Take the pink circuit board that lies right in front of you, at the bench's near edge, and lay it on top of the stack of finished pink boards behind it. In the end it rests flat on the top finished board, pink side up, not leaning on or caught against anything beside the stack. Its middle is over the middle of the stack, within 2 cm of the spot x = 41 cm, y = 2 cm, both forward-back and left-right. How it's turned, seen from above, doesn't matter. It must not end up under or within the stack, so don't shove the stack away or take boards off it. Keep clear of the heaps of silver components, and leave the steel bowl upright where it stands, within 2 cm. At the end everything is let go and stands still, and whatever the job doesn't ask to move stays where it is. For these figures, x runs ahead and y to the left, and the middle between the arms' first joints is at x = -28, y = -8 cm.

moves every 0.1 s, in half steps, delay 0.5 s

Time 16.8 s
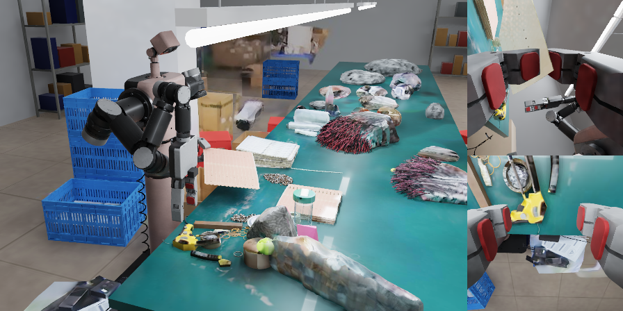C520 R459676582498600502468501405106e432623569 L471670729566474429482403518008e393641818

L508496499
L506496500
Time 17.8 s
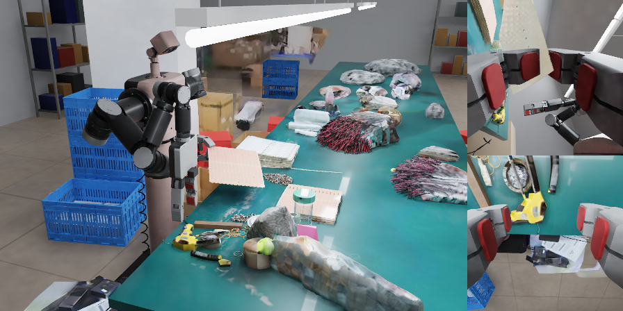C520 R459676582498600502468501405106e432623569 L476668729566474429481403518008e393641819

L504498501
L504498501
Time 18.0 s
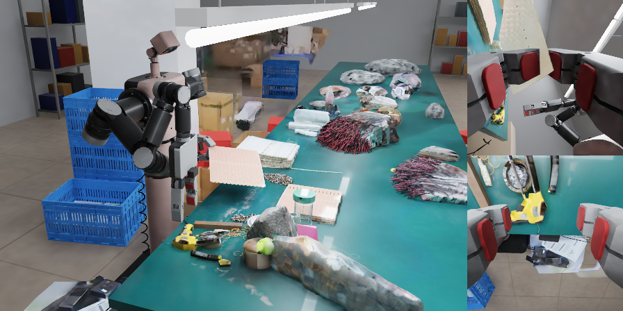C520 R459676582498600502468501405106e432623569 L477668729566474429481403518008e393641819

L504498499
L504498499
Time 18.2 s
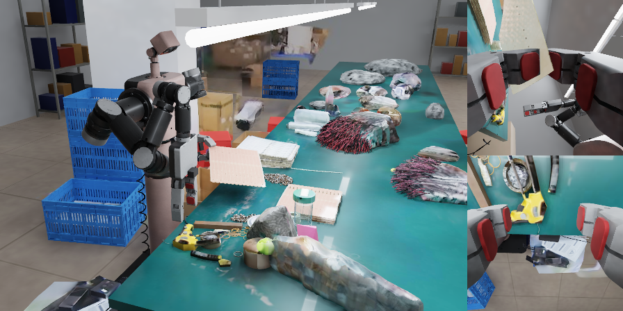C520 R459676582498600502468501405106e432623569 L477668729566474429482403518008e393641819

L504498501
L504498501
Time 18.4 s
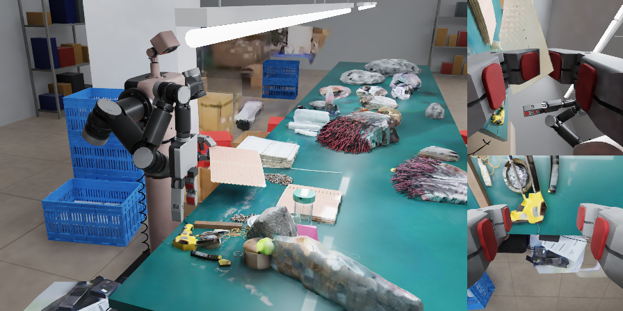C520 R459676582498600502468501405106e432623569 L478668729566474429482403518008e393641819

hold
hold
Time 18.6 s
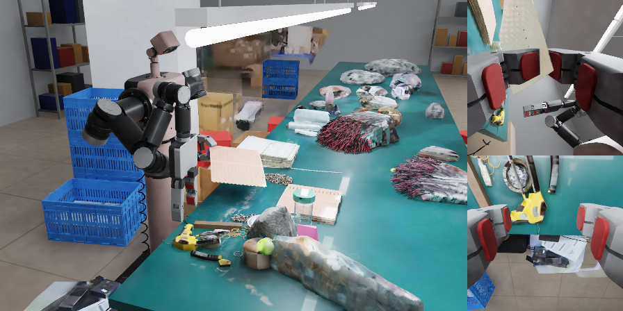C520 R459676582498600502468501405106e432623569 L478668729566475429482403518008e393641819

hold
hold
